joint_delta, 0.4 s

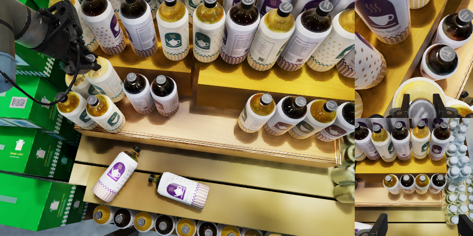R joints -74 -55 -110 -78 84 15, 380 -365 703, 48 1 -88, 0 -100 -2, 88. L joints -71 -106 -111 -48 70 78, 591 273 380, 19 -33 -93, -87 -50 0, 32. Camera 271 -47 953, 31 11 -95, 15 -99 -6

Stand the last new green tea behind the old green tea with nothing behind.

R500500500500500500501 L500474484542501500468
